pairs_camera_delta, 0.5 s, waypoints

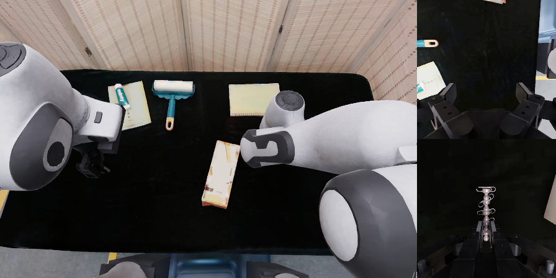R 207 31 900, 2 39 92, -99 -11 6, 10. L -239 30 581, 2 37 93, -6 93 -37, 85. Camera 869, -1 -38 -92

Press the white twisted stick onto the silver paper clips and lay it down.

R: position x=-2 y=+0 z=-1 rotation rx=+0.1 ry=-0.4 rz=+0.0 grip=-10
